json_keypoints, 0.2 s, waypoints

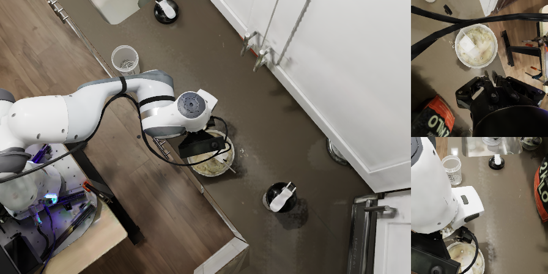R 536 -226 161, 1 0 -100, -91 41 -1, 18. Camera 382 -466 1548, 12 14 -98, 80 -61 1
{"arm": {"points": [534.7, -225.7, 280.9, 553.0, -233.6, 161.0, 518.2, -217.8, 160.7]}}

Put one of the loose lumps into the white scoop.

{"arm": {"points": [556.9, -244.3, 273.1, 574.9, -250.0, 153.1, 539.5, -237.2, 153.1]}}
